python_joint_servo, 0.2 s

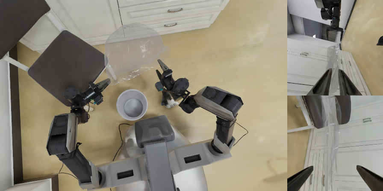R joints 36 106 -37 -80 -20 -94, 441 -119 607, 95 26 -17, 19 -5 98, 94. L joints -5 107 -47 -67 -56 90, 433 148 601, 44 -89 -11, -26 -1 -97, 16. Camera 181 26 1388, 17 -4 -98, -24 -97 0
right.servo_j([0.620, 1.847, -0.654, -1.389, -0.356, -1.647])
right.gripper.move(0.094)
left.servo_j([-0.091, 1.869, -0.815, -1.163, -0.981, 1.571])
left.gripper.move(0.016)

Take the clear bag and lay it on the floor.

right.servo_j([0.566, 1.959, -0.788, -1.367, -0.310, -1.627])
right.gripper.move(0.085)
left.gripper.move(0.000)
